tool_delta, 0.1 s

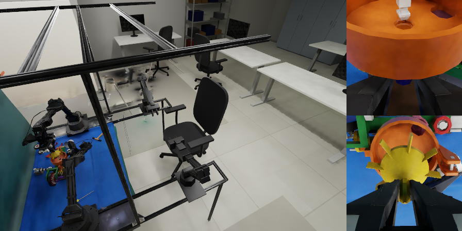R -829 929 757, 0 100 0, -22 -1 97, 9. L -824 1089 764, -74 25 -62, -65 -1 76, 18. Camera 1182, 0 63 77, 100 0 0

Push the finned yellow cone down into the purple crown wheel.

R501500504500500500491 L500500500500500500482
